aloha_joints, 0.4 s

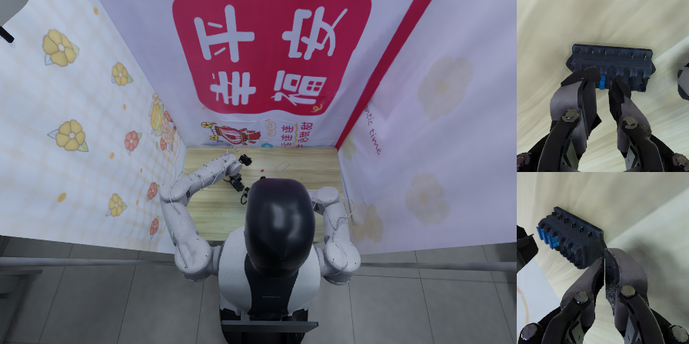R joints -18 -79 -24 -88 92 9 -45, 398 113 31, 55 43 -71, -51 -50 -70, 0. L joints 9 -58 7 -78 12 3 -66, 462 171 68, 7 -3 -100, -70 -71 -3, 8. Camera -7 28 1303, 38 1 -92, 1 -100 -1
[0.165, -1.010, 0.114, -1.363, 0.202, 0.057, -1.155, 0.07, -0.319, -1.375, -0.411, -1.536, 1.606, 0.150, -0.779, 0.00]

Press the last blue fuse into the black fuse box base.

[0.268, -0.901, -0.044, -1.588, 0.155, 0.472, -0.837, 0.06, -0.055, -1.142, -0.585, -1.789, 1.293, 0.370, -0.492, 0.00]
